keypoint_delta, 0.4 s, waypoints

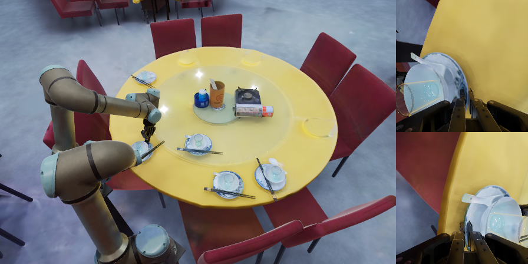R -406 1096 739, 31 86 40, 54 -50 68, 6. L -325 1096 874, -20 87 -45, 36 49 79, 8. Camera 1127, -1 76 65, 100 1 0

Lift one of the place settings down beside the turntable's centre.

R500500499503498504498503498 L500501500498497495502502504
